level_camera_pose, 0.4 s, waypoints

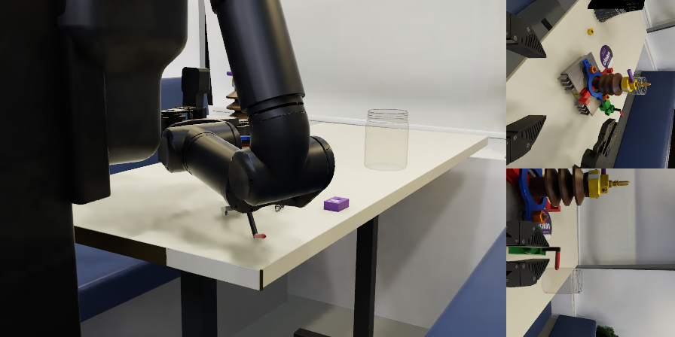R 28 171 1253, 67 3 74, 75 -1 -67, 16. L -310 95 1374, 79 61 5, 7 0 -100, 84. Camera 297, 0 21 98, 100 0 0
R507543563567503574575499433016 L422524594579561505507500400084

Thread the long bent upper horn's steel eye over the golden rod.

R512542535528515595596497472027 L422524594579561505507500400085
